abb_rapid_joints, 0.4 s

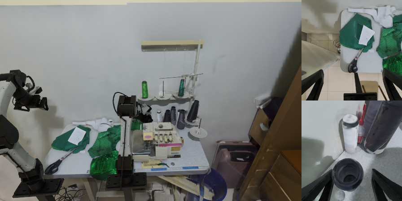R joints -5 132 80 3 41 34, 516 -372 105, 45 -69 -57, -82 -56 4, 62. L joints 13 78 98 -85 6 12, 273 265 396, 44 -1 -90, -1 -100 1, 98. Camera -509 -311 886, 86 -6 -51, -8 -100 -1
T_ROB_R: MoveAbsJ [-4.6,131.7,79.6,3.3,40.9,33.7], vmax, fine, tool0;
T_ROB_R: g_MoveTo 61.7;
T_ROB_L: MoveAbsJ [13.3,78.0,98.1,-84.9,6.5,12.1], vmax, fine, tool0;
T_ROB_L: g_MoveTo 98.2;

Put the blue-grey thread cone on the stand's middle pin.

T_ROB_R: MoveAbsJ [-5.1,132.3,80.2,4.9,39.2,33.1], vmax, fine, tool0;
T_ROB_R: g_MoveTo 55.4;
